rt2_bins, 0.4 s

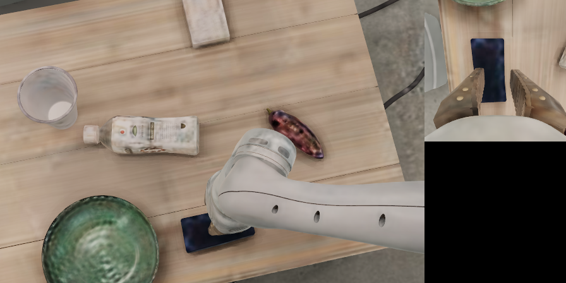R 404 -59 80, 0 24 -97, 100 -6 -1, 40. Camera 243 -11 1242, 24 -6 -97, -25 -97 0

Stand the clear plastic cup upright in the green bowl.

0 140 136 135 127 131 117 207
